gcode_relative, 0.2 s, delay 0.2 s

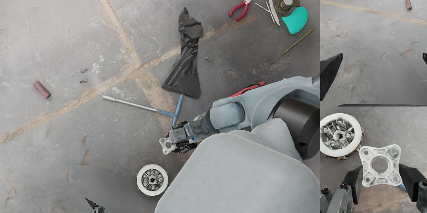R 196 -137 109, 33 43 -84, 83 -56 4, 49. L 304 211 234, 81 -12 -58, -14 -99 1, 101. Camera 109 41 1453, 14 -19 -97, -81 -59 0

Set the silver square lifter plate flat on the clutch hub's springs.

T1 G91 G1 X-3.8 Y28.1 Z-5.0 A-3.2 B1.8 C6.6 S36.9
